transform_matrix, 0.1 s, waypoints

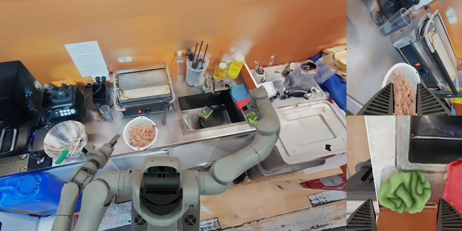R 558 -636 234, 10 -36 -93, 97 25 1, 118. L 306 286 373, 79 -20 -57, 43 -47 77, 42. Camera -161 -30 1450, 51 -1 -86, 1 -100 2
right matrix: -0.223 0.969 0.102 0.558 0.900 0.245 -0.360 -0.636 -0.374 0.011 -0.927 0.234; gripper: 0.118
left matrix: 0.427 0.432 0.794 0.306 0.857 -0.473 -0.204 0.286 0.287 0.768 -0.572 0.373; gripper: 0.042

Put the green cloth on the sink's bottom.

right matrix: -0.248 0.962 0.116 0.557 0.896 0.273 -0.351 -0.637 -0.369 0.017 -0.929 0.223; gripper: 0.120
left matrix: 0.427 0.432 0.794 0.306 0.857 -0.472 -0.204 0.286 0.287 0.768 -0.572 0.373; gripper: 0.044
